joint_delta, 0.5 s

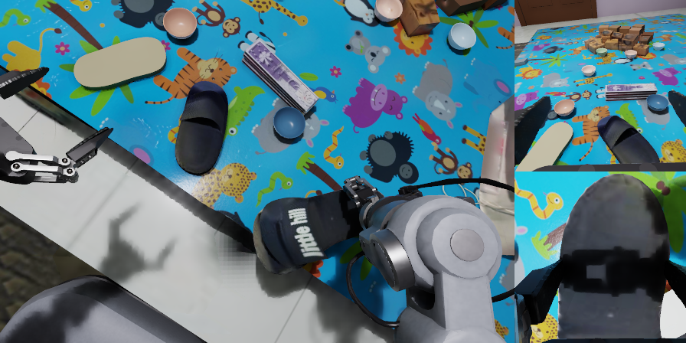R joints -26 59 -15 81 120 -20 79, 553 -217 367, 21 -6 -98, -60 -80 -8, 87. L joints 102 -63 -27 -128 -20 8 -8, 418 212 551, 95 -14 -28, -15 -99 -1, 100. Camera 367 -6 931, 25 -2 -97, 54 -83 16

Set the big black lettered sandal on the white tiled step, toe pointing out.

R426402460667501554442460
